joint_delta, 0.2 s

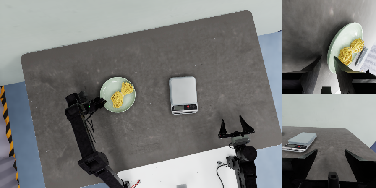R joints -3 0 0 -13 0 -2, 235 -321 99, 96 -7 -27, -6 -100 3, 88. L joints 15 136 114 -66 36 -1, 474 322 23, 13 -55 -83, 22 -80 56, 35. Camera 419 116 1171, 5 -1 -100, -23 -97 0

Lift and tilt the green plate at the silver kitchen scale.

L500500500501500497499
